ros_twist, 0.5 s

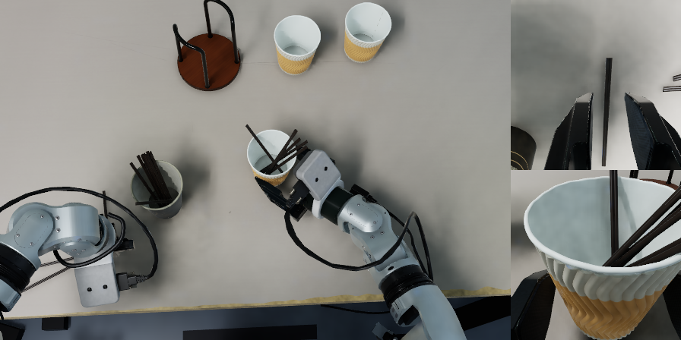R 379 -44 39, 60 76 -26, 79 -62 0, 62. L 250 200 25, 2 2 -100, -18 98 1, 21. Camera 65 -18 939, 32 0 -95, 1 -100 0

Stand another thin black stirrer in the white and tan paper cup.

right_twist: {linear: {x: 0.000, y: 0.000, z: 0.000}, angular: {x: 0.00, y: 0.00, z: 0.00}}
right_gripper: {position: 0.059}
left_twist: {linear: {x: 0.000, y: -0.001, z: -0.021}, angular: {x: 0.00, y: 0.00, z: 0.00}}
left_gripper: {position: 0.020}
